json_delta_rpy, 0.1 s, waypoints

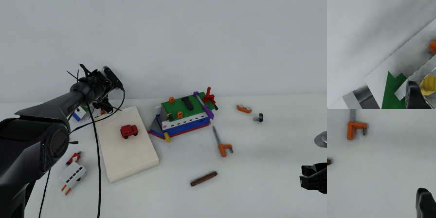R 234 -273 174, 61 4 -79, 8 -100 1, 18. L 579 298 71, 56 38 -74, -48 -58 -66, 26. Camera 37 36 585, 68 1 -73, -1 -100 -3

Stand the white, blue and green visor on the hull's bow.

{"right": {"position": {"x": 0.2, "y": 0.3, "z": 0.1}, "rotation": {"roll": 0.3, "pitch": 0.2, "yaw": 0.3}, "grip": 0.17}, "left": {"position": {"x": 8.5, "y": 3.1, "z": -5.7}, "rotation": {"roll": -0.5, "pitch": -0.3, "yaw": -0.2}, "grip": 0.28}}
